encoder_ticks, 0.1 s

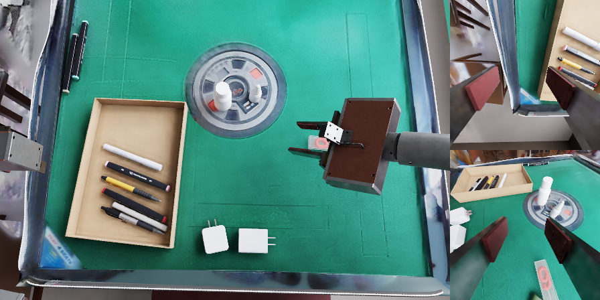R joints 126 -85 -95 -77 55 87 -59, 531 -97 124, 24 76 -60, 95 -31 0, 46. L joints -116 -84 107 -110 -17 133 -25, 467 423 131, 0 0 -100, 0 -100 0, 60. Camera 350 26 763, 24 3 -97, 2 -100 -2
3478,1081,965,1172,2679,3041,1377,46,723,1090,3265,795,1849,3563,1766,60

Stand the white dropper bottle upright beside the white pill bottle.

3464,1087,967,1146,2682,3050,1387,47,723,1090,3265,795,1849,3563,1766,59
